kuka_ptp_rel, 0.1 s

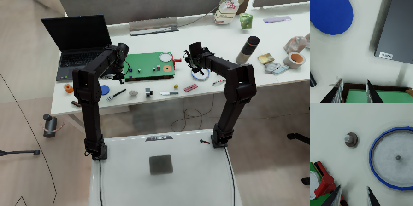R joints 11 101 70 -22 13 67, 453 -242 91, 59 -9 -80, -71 -54 -46, 33. L joints -21 121 101 -63 -21 -124, 430 213 70, 20 26 -94, 93 24 26, 33. Camera -198 31 886, 46 -3 -89, -10 -100 -2

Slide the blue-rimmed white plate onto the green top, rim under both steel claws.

R: PTP_REL {A1 -0.04, A2 -0.11, A3 -0.14, A4 -0.34, A5 0.96, A6 -1.99}
R: GRIP(32.8)
L: PTP_REL {A1 -0.10, A2 0.15, A3 0.08, A4 -1.26, A5 0.00, A6 -0.92}
L: GRIP(33.2)
